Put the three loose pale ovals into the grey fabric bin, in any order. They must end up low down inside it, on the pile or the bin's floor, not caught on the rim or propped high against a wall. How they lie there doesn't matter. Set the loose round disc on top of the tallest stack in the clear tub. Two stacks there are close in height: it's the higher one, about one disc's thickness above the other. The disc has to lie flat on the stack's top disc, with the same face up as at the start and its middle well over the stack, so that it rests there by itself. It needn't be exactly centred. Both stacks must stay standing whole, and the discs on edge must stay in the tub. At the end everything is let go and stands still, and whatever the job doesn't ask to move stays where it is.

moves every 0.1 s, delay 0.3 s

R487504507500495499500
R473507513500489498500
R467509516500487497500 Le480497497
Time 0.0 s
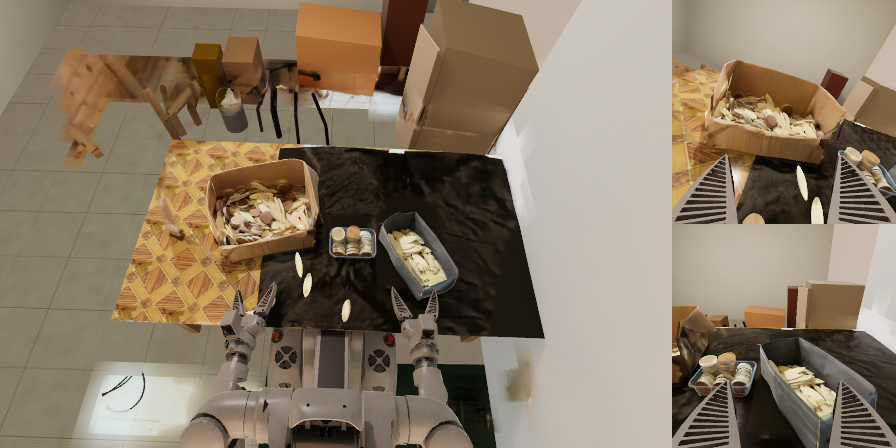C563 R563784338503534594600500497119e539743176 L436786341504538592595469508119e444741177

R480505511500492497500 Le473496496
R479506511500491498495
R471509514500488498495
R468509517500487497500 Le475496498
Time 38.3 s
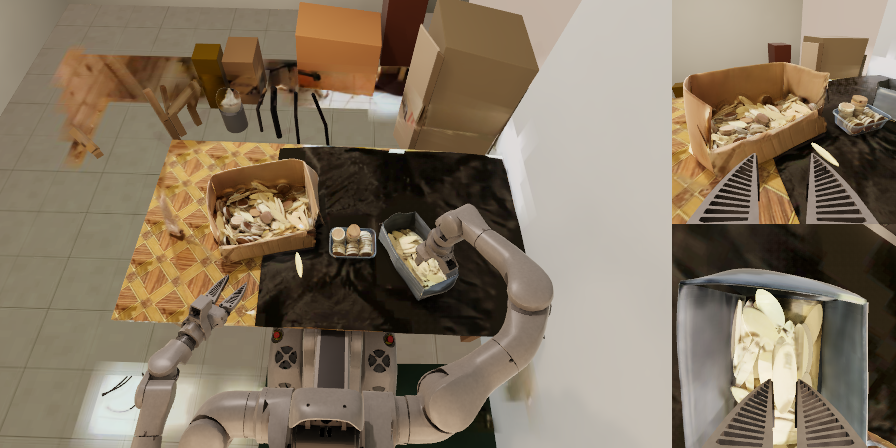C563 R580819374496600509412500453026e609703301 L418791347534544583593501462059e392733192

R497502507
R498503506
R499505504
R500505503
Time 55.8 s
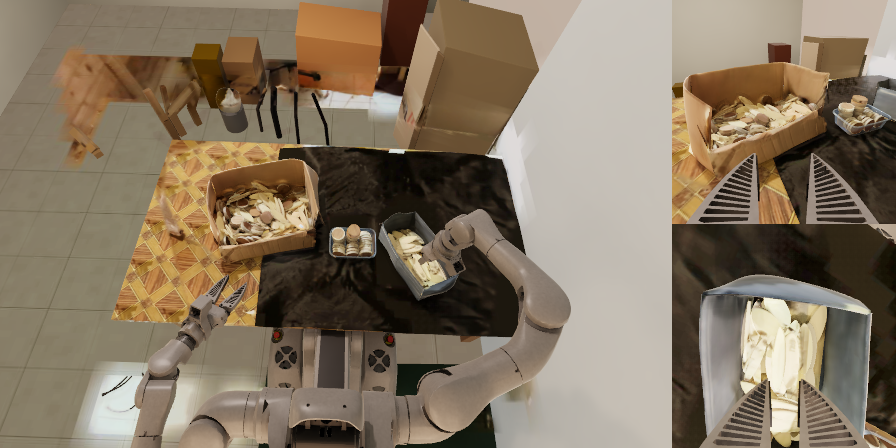C563 R583811374492599514412500452032e614705294 L418791347534544583593501462059e392733192

R500486502
R500496500
R501496500
R501496500
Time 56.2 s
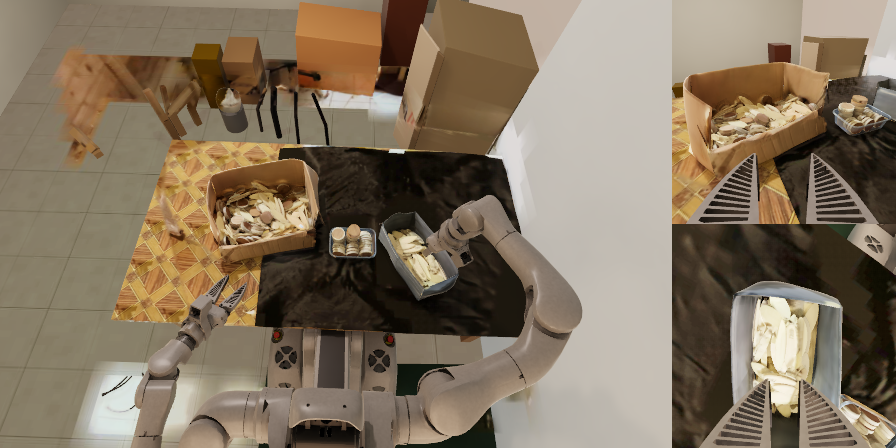C563 R583796375492599515412500452032e614698294 L418791347534544583593501462059e392733192

R501497500
R500498500
hold
Re500495500
Re500495500
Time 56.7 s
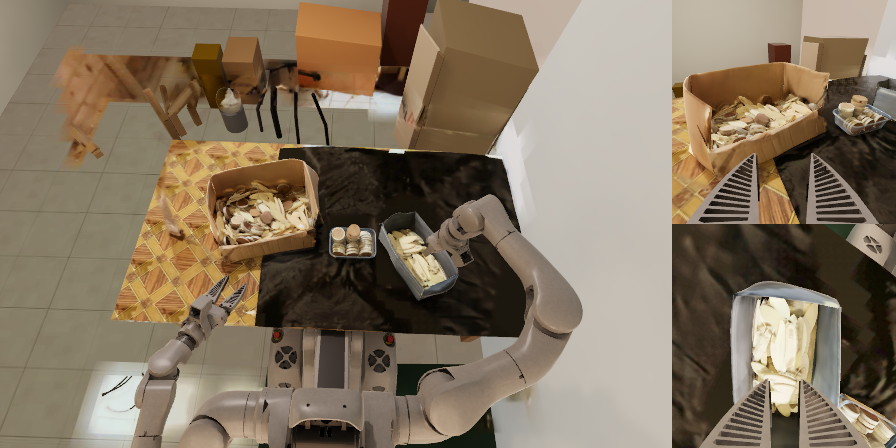C563 R583795375492599515412500452032e614698294 L418791347534544583593501462059e392733192

R499498504
hold
hold
hold
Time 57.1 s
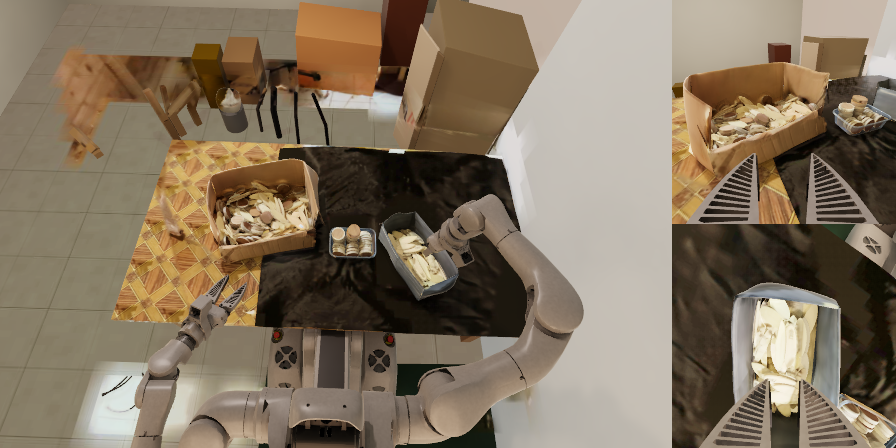C563 R583795375492599515412500453032e614697293 L418791347534544583593501462059e392733192

hold
hold
hold
hold
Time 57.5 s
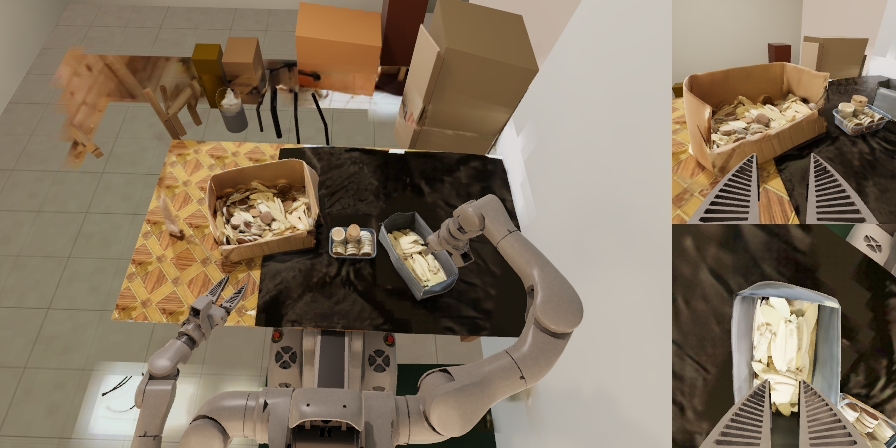C563 R583795375492599515412500453032e614697293 L418791347534544583593501462059e392733192

hold
hold
hold
hold
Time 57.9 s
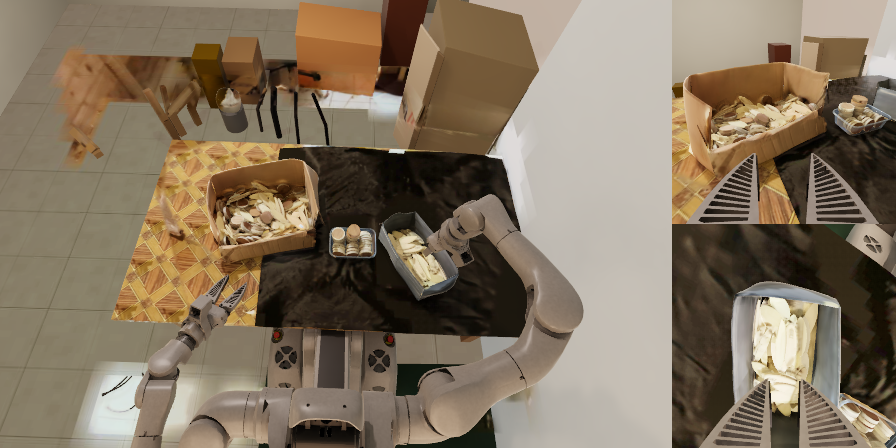C563 R583795375492599515412500453032e614697293 L418791347534544583593501462059e392733192

hold
hold
hold
hold
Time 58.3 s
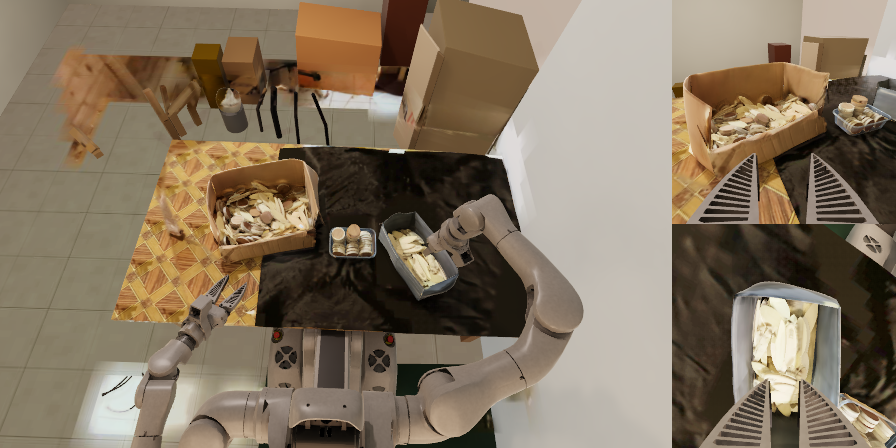C563 R583795375492599515412500453032e614697293 L418791347534544583593501462059e392733192

hold
hold
hold
hold
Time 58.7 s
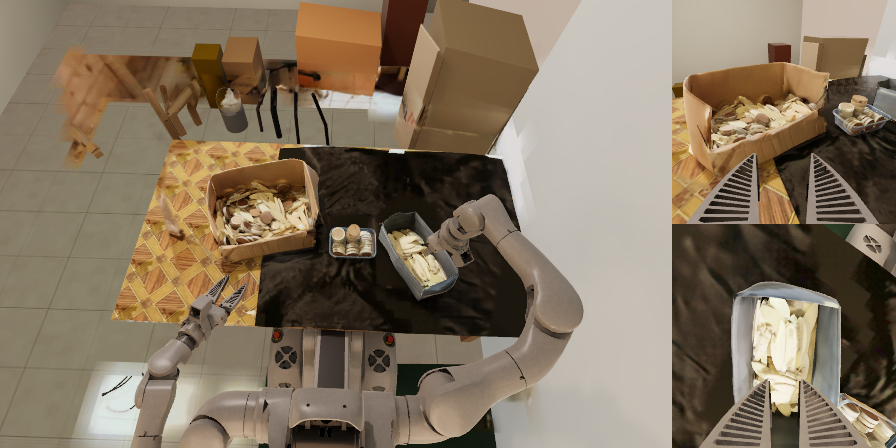C563 R583795375492599515412500453032e614697293 L418791347534544583593501462059e392733192

done
